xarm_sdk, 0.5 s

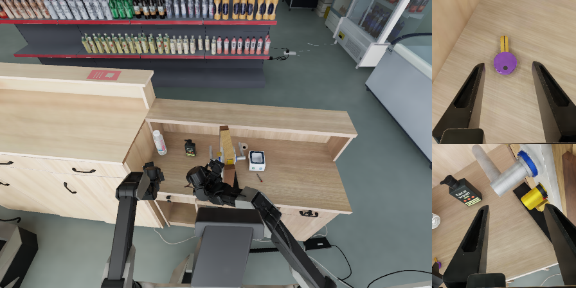R 442 31 259, 90 -16 -40, -33 -86 -40, 47. L 544 370 43, 79 28 -55, 33 -94 -2, 41. Camera -59 5 1013, 65 1 -76, 1 -100 0
right.set_servo_cartesian([442.2, 31.3, 258.8, -135.2, -55.8, -60.3])
right.set_gripper_position(381)
left.set_servo_cartesian([543.7, 369.8, 43.2, -178.2, -56.7, 17.6])
left.set_gripper_position(329)

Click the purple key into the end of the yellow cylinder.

right.set_servo_cartesian([442.4, 31.0, 258.8, -135.2, -55.8, -60.3])
right.set_gripper_position(382)
left.set_servo_cartesian([545.0, 372.6, 43.5, -178.2, -56.9, 17.9])
left.set_gripper_position(334)
